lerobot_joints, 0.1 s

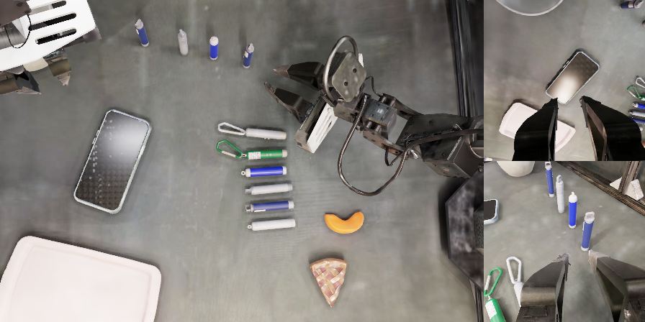R joints -30 13 56 0 -47 0, 226 -98 59, 47 78 -40, 86 -51 1, 19. L joints 31 -3 9 1 84 -83, 168 184 201, 0 2 -100, 37 -93 -1, 25. Camera -3 1 701, 16 -7 -98, 0 -100 7
{"right_j1.pos": -30.4, "right_j2.pos": 13.5, "right_j3.pos": 56.1, "right_j4.pos": 0.2, "right_j5.pos": -47.0, "right_j6.pos": 0.4, "right_grip.pos": 29, "left_j1.pos": 31.2, "left_j2.pos": -3.1, "left_j3.pos": 9.3, "left_j4.pos": 1.0, "left_j5.pos": 84.0, "left_j6.pos": -82.5, "left_grip.pos": 38}

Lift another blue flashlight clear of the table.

{"right_j1.pos": -32.2, "right_j2.pos": 16.2, "right_j3.pos": 56.6, "right_j4.pos": -0.1, "right_j5.pos": -52.3, "right_j6.pos": 0.9, "right_grip.pos": 28, "left_j1.pos": 31.2, "left_j2.pos": -3.1, "left_j3.pos": 9.3, "left_j4.pos": 1.0, "left_j5.pos": 84.0, "left_j6.pos": -82.5, "left_grip.pos": 40}
